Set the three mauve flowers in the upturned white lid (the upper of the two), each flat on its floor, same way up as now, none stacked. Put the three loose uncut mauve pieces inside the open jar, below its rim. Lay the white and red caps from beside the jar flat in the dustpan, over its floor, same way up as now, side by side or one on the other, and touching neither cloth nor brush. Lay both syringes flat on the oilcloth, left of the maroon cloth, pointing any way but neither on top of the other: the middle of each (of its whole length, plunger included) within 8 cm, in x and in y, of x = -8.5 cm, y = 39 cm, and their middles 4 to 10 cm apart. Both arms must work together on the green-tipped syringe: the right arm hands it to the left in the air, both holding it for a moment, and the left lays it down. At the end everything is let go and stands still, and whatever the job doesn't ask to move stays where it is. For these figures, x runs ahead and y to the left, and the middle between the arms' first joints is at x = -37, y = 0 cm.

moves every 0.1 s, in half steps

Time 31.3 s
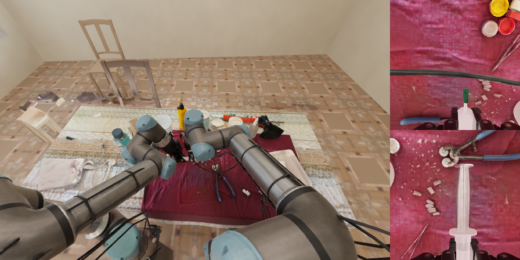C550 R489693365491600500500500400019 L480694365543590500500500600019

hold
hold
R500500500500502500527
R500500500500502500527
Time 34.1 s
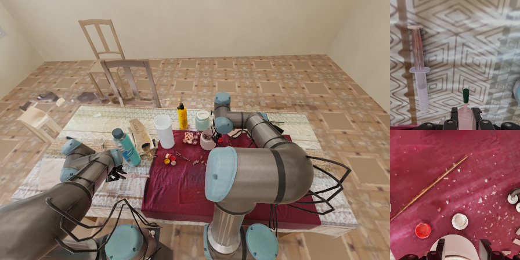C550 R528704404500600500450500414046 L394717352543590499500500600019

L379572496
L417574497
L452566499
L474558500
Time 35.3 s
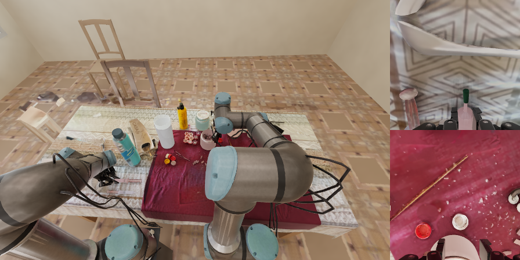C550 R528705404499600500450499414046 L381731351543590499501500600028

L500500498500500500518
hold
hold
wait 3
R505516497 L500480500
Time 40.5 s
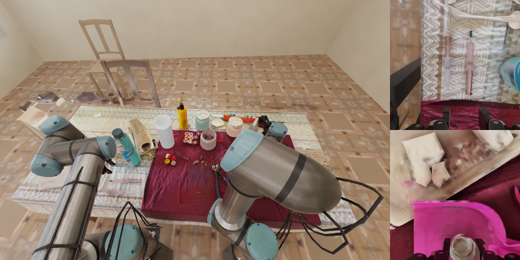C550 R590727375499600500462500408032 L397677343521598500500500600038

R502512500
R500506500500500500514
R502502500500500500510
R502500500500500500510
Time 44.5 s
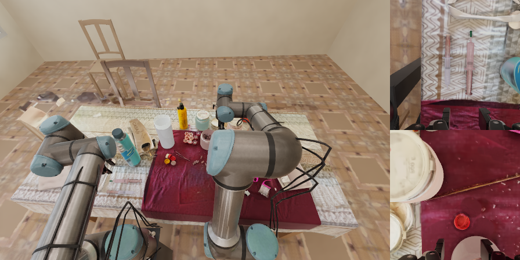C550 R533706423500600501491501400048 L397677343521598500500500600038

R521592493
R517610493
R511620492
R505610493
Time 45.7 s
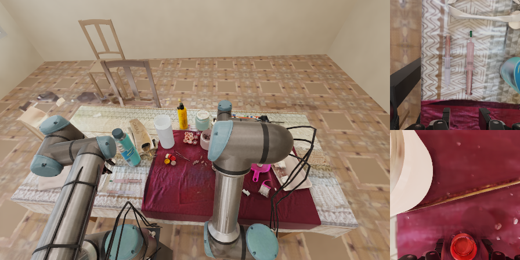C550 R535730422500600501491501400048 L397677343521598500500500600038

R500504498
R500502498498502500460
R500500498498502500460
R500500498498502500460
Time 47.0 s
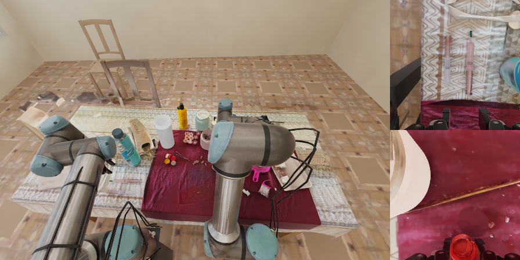C550 R536726420500600499490499401032 L397677343521598500500500600038

R572412438502512500490
R601424406500520500490
R625436384500524500490
R644454364500528500490
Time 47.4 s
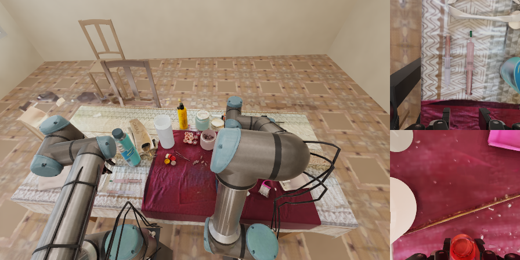C550 R547716411500600500483500401032 L397677343521598500500500600038

R656470352500532500490
R661492349500532500490
R659508348500532500490
R644526364502528500490
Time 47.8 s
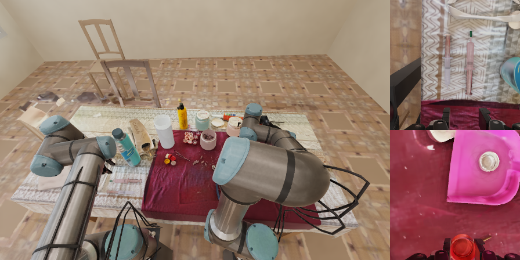C550 R567715393499600499470499405032 L397677343521598500500500600038

R628540378502522500490
R595552409502516500490
R567562435500510498490
R540560462
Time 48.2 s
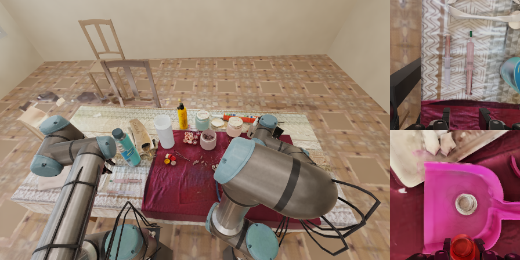C550 R579721381499600500463500407032 L397677343521598500500500600038

R521556479
R512546488
R507536495
R503524496
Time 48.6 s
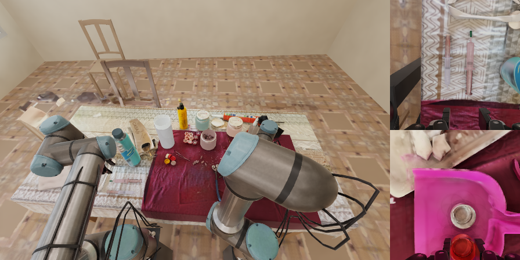C550 R581727379500600500462500408032 L397677343521598500500500600038

R502514498
R502506500502500500514
R502502500502500500510
R500500500502500500510
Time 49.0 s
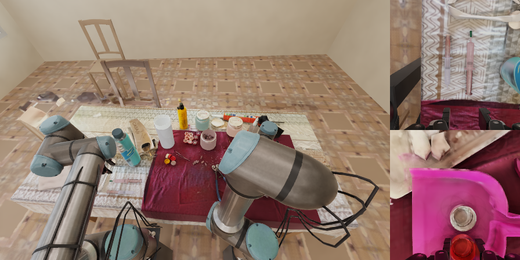C550 R582728379500600500462500408032 L397677343521598500500500600038

R500500500500500500510
R500500500500500500510
hold
hold
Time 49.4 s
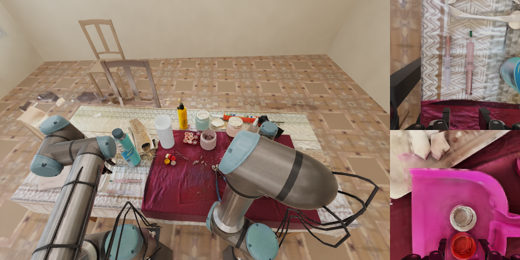C550 R581728379500600500462500408042 L397677343521598500500500600038

hold
R500482500
R500464500
R486446502500504500481
R471434502500508500481
R431428503500518500481
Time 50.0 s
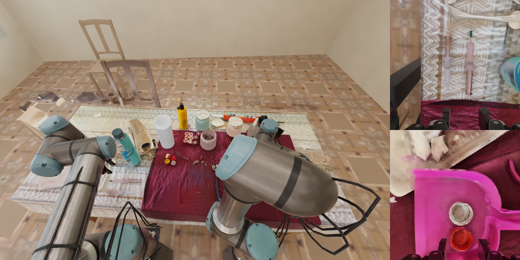C550 R580723379500600500460500408036 L397677343521598500500500600038

R394428504500526500490
R353430506500540500493
R323434505500550500500
R303442506500562500500
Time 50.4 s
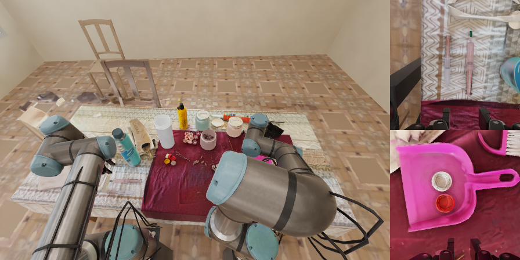C550 R564715379500600500447499415023 L397677343521598500500500600038

R289446504500568500500
R283454505500572500500
R279458504500572500500
R281468505500568500500
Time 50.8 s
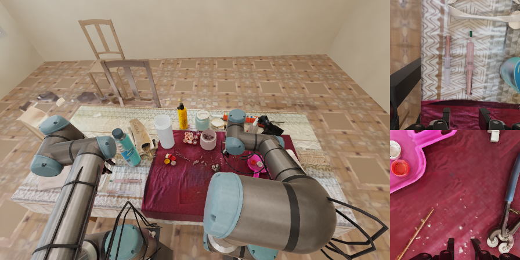C550 R539709380500600500425500434023 L397677343521598500500500600038

R285476503500562500500
R311494503500550500500
R338506503500540500500
R382522502500528500500
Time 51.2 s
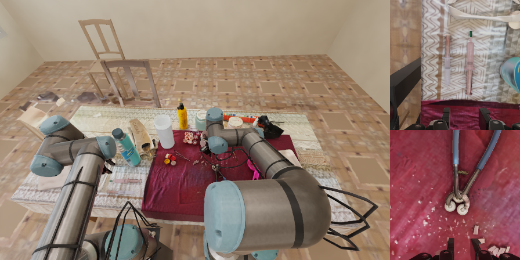C550 R516707380500600500412500452023 L397677343521598500500500600038

R421534502500518500500
R453530501500510500500
R475524502
R488514500
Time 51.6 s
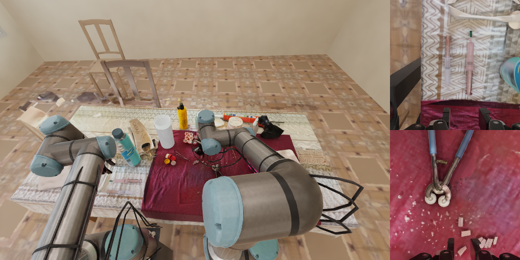C550 R508711381500600500410500457023 L397677343521598500500500600038

R494508499
R496506499
R498504500
hold
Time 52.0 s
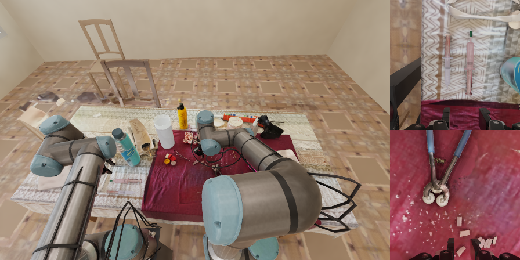C550 R508711381500600500409500458023 L397677343521598500500500600038

hold
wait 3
R503516496
R505532493
R508562487
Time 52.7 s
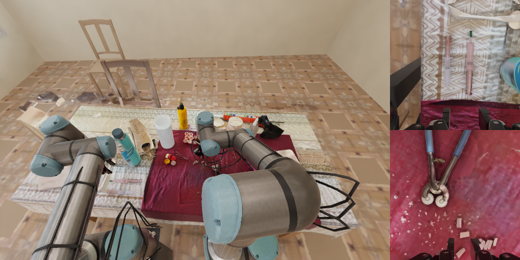C550 R508713380500600500409500458023 L397677343521598500500500600038

R511586483
R511592483
R509590483
R506576489
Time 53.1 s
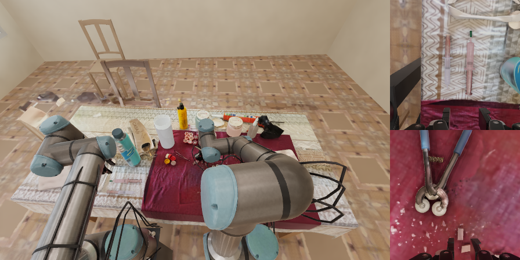C550 R509724378500600500409500458023 L397677343521598500500500600038

R505562493
R503546496
R502536498
R502522498
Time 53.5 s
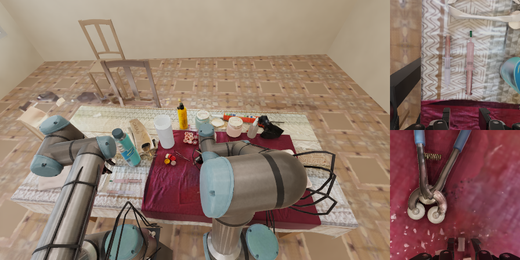C550 R509730378500600500409500458023 L397677343521598500500500600038

R502514500
R502508500
hold
hold
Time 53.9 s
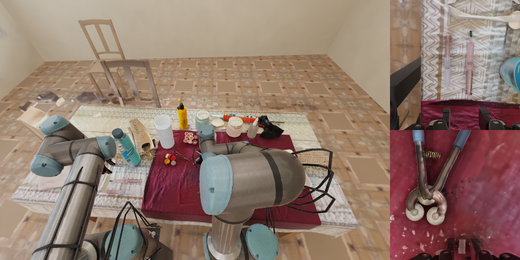C550 R509731378500600500409500458023 L397677343521598500500500600038

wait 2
R500500498
R500498498
R500498498500502498477
R500498498500502498477
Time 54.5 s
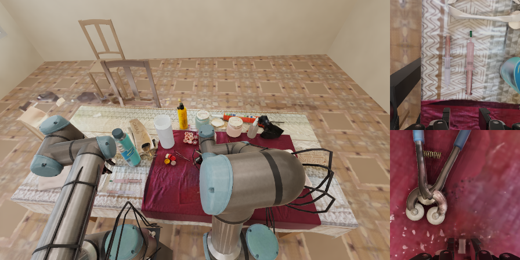C550 R509731378500600500409500458023 L397677343521598500500500600038

R500498498500502498477
hold
R500494500500500500489
R502492500500500500493
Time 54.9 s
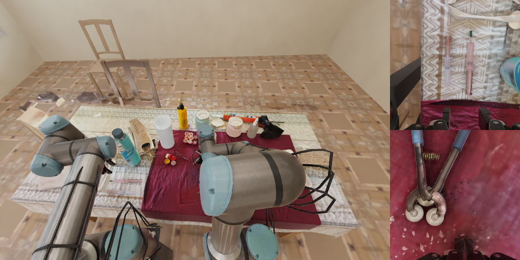C550 R509731377500600500409500458007 L397677343521598500500500600038

R502494502500500500493
R502494502500500500493
R502494502
R500496502
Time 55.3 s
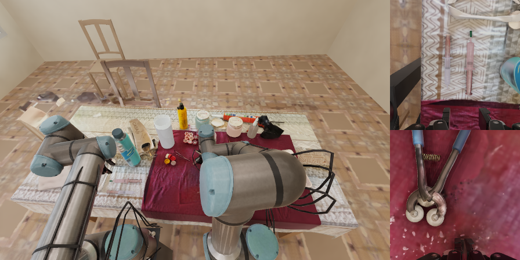C550 R509730377500600499409500458007 L397677343521598500500500600038

R500496502
hold
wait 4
R500484500
R500466500
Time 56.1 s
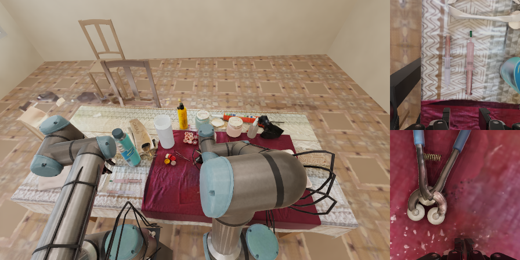C550 R509729378500600500409500458007 L397677343521598500500500600038

R504434511
R507406521
R511386544
R515374563
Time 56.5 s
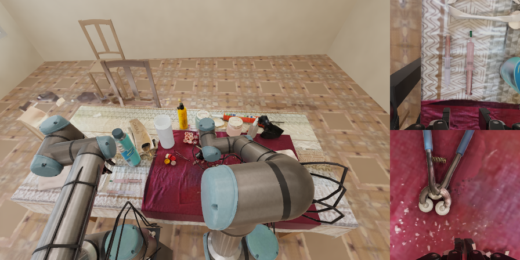C550 R510720380500600500409500458007 L397677343521598500500500600038

R517378584
R519384598
R521404613
R522420623
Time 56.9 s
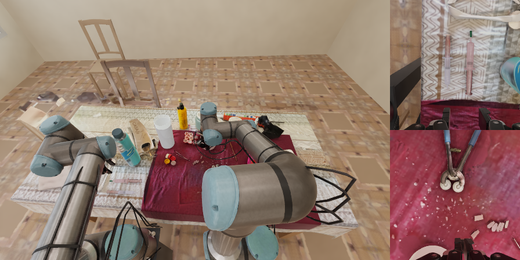C550 R512705392500600500409500458007 L397677343521598500500500600038

R521448629
R518470632
R515500624
R511522613
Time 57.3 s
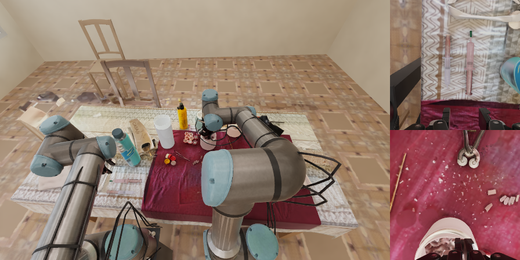C550 R514701407500600500409500458007 L397677343521598500500500600038

R508542582
R506556556
R503556533
R503554517
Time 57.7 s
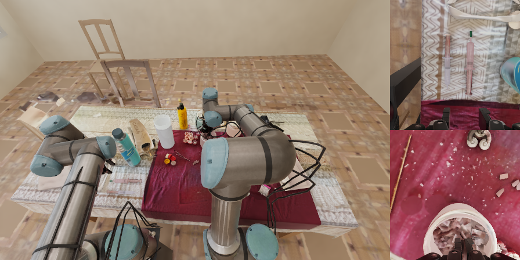C550 R515706415500600500409500458007 L397677343521598500500500600038

R503544509
R502538502
R500528500
R500520498
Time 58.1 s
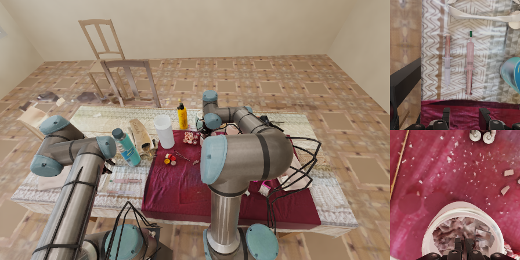C550 R515710416500600500409500458007 L397677343521598500500500600038

R500514498500502500514
R500510498500502500511
R500506498500502500511
R500506498500502500511
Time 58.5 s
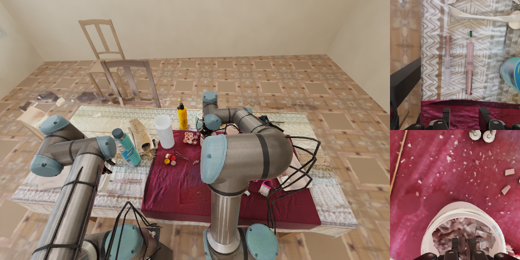C550 R515711416500600500409500459016 L397677343521598500500500600038

R500504498
hold
hold
hold
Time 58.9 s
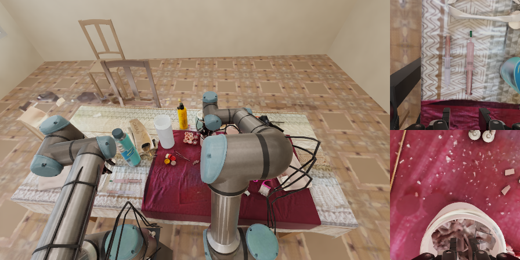C550 R515712416500600500409500459018 L397677343521598500500500600038

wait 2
R500482500
R500462500
R495446491500510500505
R488430484500520500505
R476438460500540500505
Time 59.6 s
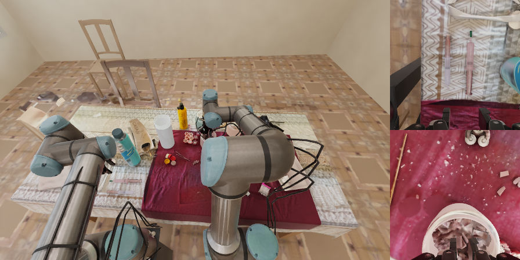C550 R515707415500600500407500463020 L397677343521598500500500600038

R463446440500554500505
R452470416500576500500
R443492394500590500500
R446516392500592500500
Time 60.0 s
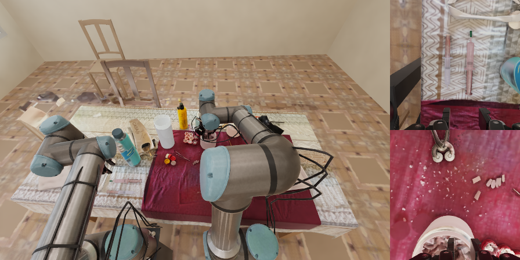C550 R509703406500600499400500490023 L397677343521598500500500600038

R449534397502586500500
R462548421502566500500
R472556443502548500500
R483544465500530500500
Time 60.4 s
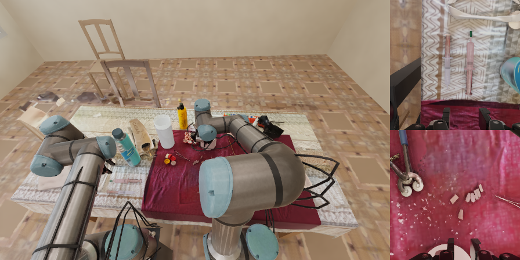C550 R504708395500600500402500521023 L397677343521598500500500600038

R491530480500518500500
R495516491500510500500
R497510495
R498504498
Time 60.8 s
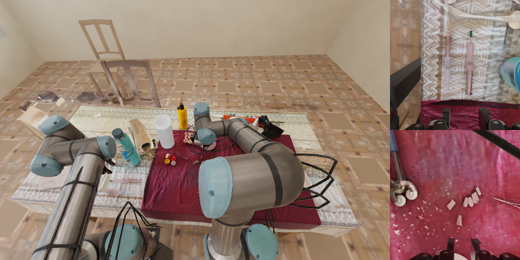C550 R504711394500600500404500526023 L397677343521598500500500600038

hold
hold
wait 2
R499516496
R499532494
